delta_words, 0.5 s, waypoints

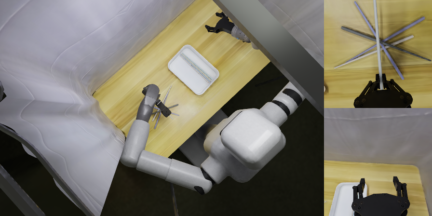R 249 1125 470, -61 58 54, 65 -2 76, 72. L -41 1397 108, 3 100 -4, -72 0 -69, 7. Camera 1457, 0 100 4, 100 0 0

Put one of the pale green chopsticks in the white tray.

R tipaway 0 L right 1 up 26 away 1 tipaway 2 tipleft 2 close 7
